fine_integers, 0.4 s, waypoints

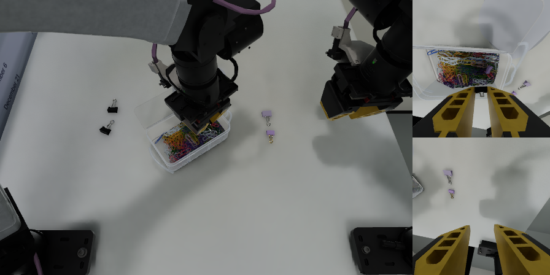R 209 -206 103, -4 13 -99, 17 -98 -14, 37. L 220 27 61, 2 -9 -100, 65 -76 8, 19. Camera -60 30 513, 48 -1 -88, -1 -100 0
20873,-20594,10313,-29930,-2578,485,3703,22042,2723,6137,28654,10545,-147,1859

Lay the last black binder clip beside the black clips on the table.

20798,-20620,10309,-29968,-2570,511,3798,22169,3067,7480,28339,10440,-25,1324
